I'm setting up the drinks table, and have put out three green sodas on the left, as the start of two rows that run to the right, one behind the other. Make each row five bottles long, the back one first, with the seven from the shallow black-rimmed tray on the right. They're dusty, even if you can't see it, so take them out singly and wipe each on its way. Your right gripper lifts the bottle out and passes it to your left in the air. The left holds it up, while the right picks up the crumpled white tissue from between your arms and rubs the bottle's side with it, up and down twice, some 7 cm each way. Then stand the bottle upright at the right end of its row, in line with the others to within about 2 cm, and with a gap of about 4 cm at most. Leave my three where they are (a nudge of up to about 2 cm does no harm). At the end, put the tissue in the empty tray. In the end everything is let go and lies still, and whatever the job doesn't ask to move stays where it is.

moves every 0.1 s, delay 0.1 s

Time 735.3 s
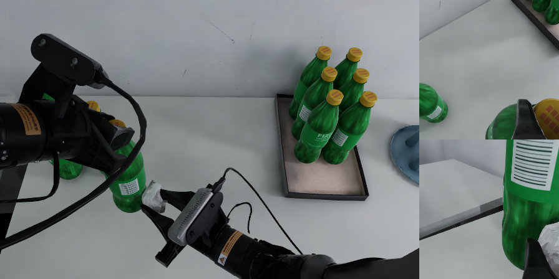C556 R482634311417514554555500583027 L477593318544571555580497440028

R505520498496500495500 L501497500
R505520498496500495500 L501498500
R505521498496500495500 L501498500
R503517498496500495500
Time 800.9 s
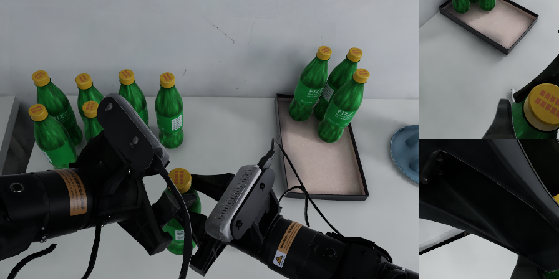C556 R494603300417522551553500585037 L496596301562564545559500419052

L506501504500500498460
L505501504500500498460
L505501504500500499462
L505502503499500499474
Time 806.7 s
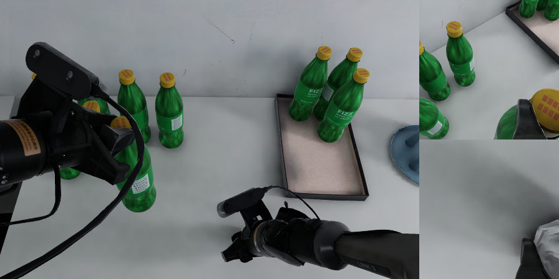C556 R528677308487595528590499544033 L478592318547563561579500439027

R500500500500500500495
R500500500500501500490
R500500500500501500495
R500500500500500500495
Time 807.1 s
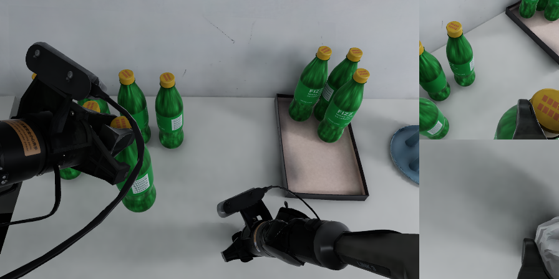C556 R528677308487595528590500544031 L478592318547563561579500439027

R499487500500500500495
R499474500500500500505
R477469500507491509500
R456470500514483518500
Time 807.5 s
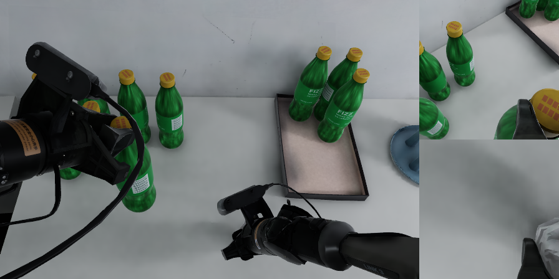C556 R527674308486595528590500544032 L478592318547563561579500439027

R440468499521478526500
R436464498526476529500
R441454495529478530500
R446446494531480530500
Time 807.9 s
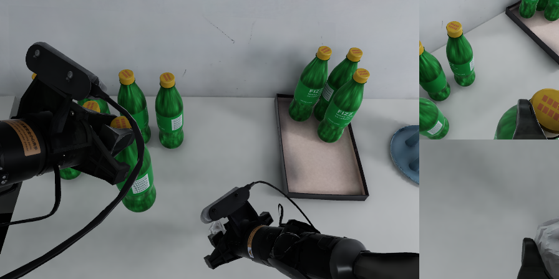C556 R510665308455580540575510565032 L478592318547563561579500439027

R457438493534484530500
R465432491535486530500
R470442497530491525500
R471453504523495520500
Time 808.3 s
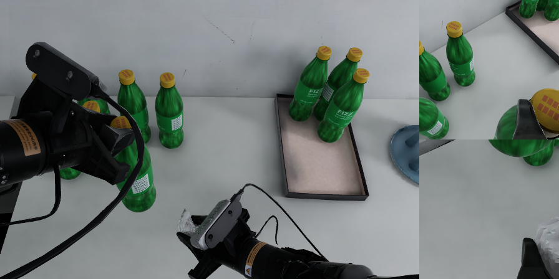C556 R496648305426545550558505581032 L478592318547563561579500439027

R472470512515498515500
R471482516509500511500
R475487515506500508500
R481490511505500506500
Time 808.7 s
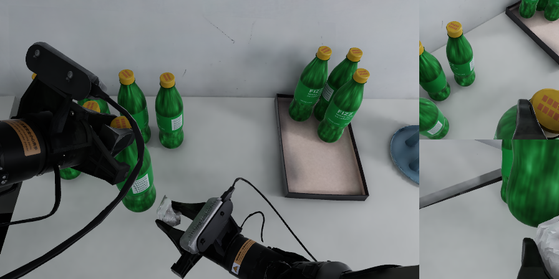C556 R487641309419525554555501583032 L478592318547563561579500439027

R489492506503500504500
R494493503503500503500
R496492502502500503500
R496492501502500503500
